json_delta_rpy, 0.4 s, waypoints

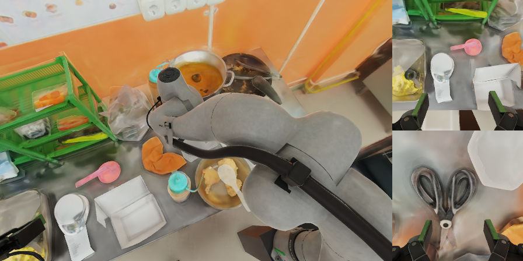R 623 -75 53, 0 0 -100, -71 70 0, 82. L 352 367 385, 48 0 -88, 2 -100 2, 90. Camera 215 3 878, 38 -16 -91, -38 -92 0

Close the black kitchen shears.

{"right": {"position": {"x": 5.0, "y": -5.7, "z": -13.1}, "rotation": {"roll": 0.1, "pitch": 0.1, "yaw": 0.0}, "grip": 0.91}}
